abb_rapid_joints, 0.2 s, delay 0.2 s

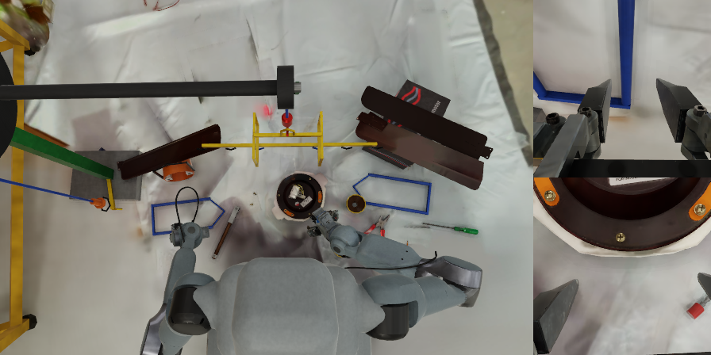R joints -55 41 -43 105 55 -31 30, 244 -119 69, 31 22 -93, 60 -80 1, 97. L joints 92 -64 -31 -95 86 23 64, 180 490 54, 6 48 -87, -98 -13 -13, 37. Camera 127 -7 1591, 19 7 -98, 1 -100 -6
T_ROB_R: MoveAbsJ [-54.7,41.4,-42.9,105.3,54.9,-30.9,29.9], vmax, fine, tool0;
T_ROB_R: g_MoveTo 97.2;
T_ROB_L: MoveAbsJ [92.3,-63.9,-30.6,-95.1,86.5,23.5,63.7], vmax, fine, tool0;
T_ROB_L: g_MoveTo 36.9;

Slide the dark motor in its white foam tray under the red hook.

T_ROB_R: MoveAbsJ [-50.8,46.8,-46.8,96.7,56.3,-28.1,29.0], vmax, fine, tool0;
T_ROB_R: g_MoveTo 96.3;
T_ROB_L: g_MoveTo 36.4;
